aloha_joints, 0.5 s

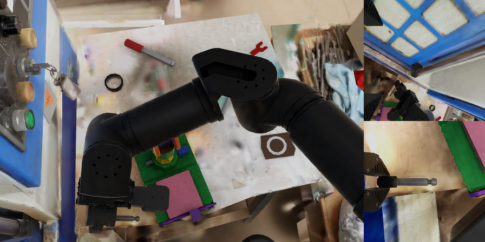R joints -79 -15 96 -77 57 -57 46, 426 52 17, 18 18 -97, -69 72 0, 20. L joints 136 39 -172 -118 -164 69 48, 265 234 528, 54 -9 -84, -16 -99 0, 108. Camera 169 35 1039, 26 -26 -93, -71 -71 0
[2.376, 0.675, -2.997, -2.066, -2.861, 1.204, 0.838, 1.00, -1.387, -0.258, 1.671, -1.344, 0.998, -0.998, 0.807, 0.18]

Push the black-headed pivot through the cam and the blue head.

[2.376, 0.675, -2.997, -2.066, -2.861, 1.204, 0.838, 1.00, -1.561, -0.361, 1.628, -1.532, 0.948, -1.164, 0.870, 0.00]
